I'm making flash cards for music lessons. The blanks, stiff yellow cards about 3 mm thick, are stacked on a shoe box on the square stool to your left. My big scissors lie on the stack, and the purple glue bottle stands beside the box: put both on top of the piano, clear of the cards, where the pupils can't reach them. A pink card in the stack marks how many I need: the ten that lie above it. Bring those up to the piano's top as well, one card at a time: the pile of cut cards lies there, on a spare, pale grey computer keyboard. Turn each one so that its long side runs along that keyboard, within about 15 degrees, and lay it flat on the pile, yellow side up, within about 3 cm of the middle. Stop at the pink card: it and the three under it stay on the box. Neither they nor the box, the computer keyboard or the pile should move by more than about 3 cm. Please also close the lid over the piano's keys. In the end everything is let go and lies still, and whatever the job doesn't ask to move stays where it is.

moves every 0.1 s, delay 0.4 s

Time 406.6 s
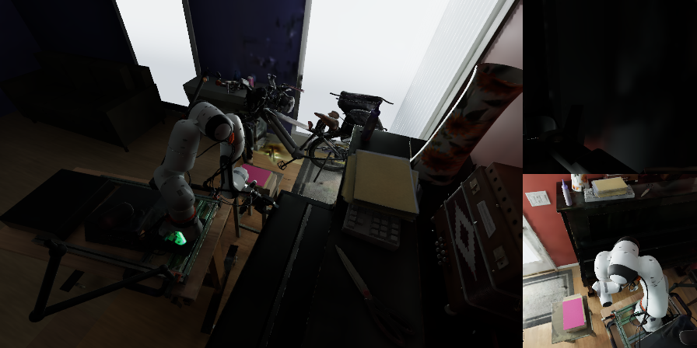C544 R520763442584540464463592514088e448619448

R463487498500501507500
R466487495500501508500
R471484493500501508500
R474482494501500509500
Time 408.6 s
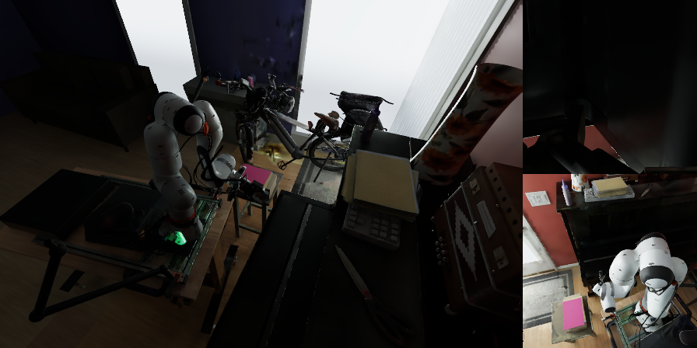C544 R507741447584540464462591514088e425604434

hold
hold
hold
hold
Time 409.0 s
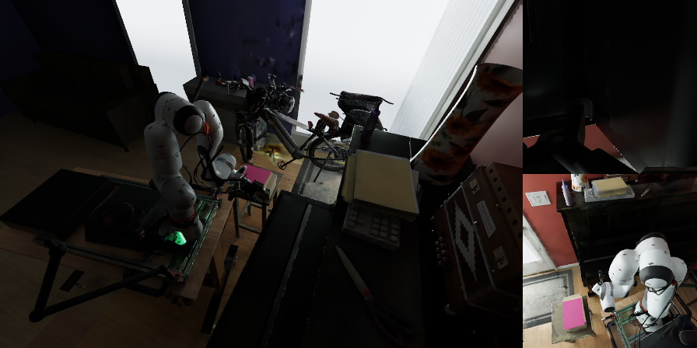C544 R508741447584540464462592514088e425604434

hold
hold
hold
hold
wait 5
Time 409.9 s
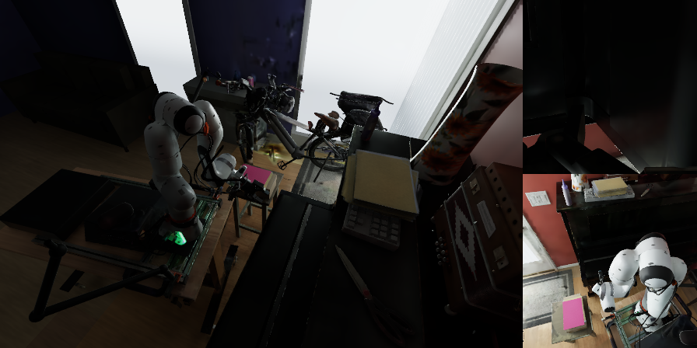C544 R508741448584540464463592515088e425604434

done
